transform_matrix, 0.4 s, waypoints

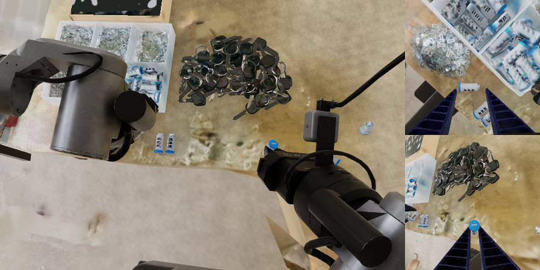R 299 -213 48, 54 43 -72, 9 -88 -46, 15. L 317 42 30, 14 18 -97, 72 -69 -2, 50. Camera 173 -202 715, 21 16 -97, 11 -98 -14
right matrix: 0.834 0.088 0.544 0.299 -0.190 -0.881 0.433 -0.213 0.518 -0.465 -0.718 0.048; gripper: 0.015
left matrix: 0.676 0.724 0.139 0.317 0.702 -0.690 0.177 0.042 0.224 -0.022 -0.974 0.030; gripper: 0.050

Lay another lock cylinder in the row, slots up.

right matrix: 0.725 -0.546 0.419 0.300 -0.684 -0.637 0.354 -0.188 0.074 -0.544 -0.836 0.050; gripper: 0.000
left matrix: 0.682 0.721 0.126 0.317 0.701 -0.692 0.172 0.042 0.211 -0.029 -0.977 0.030
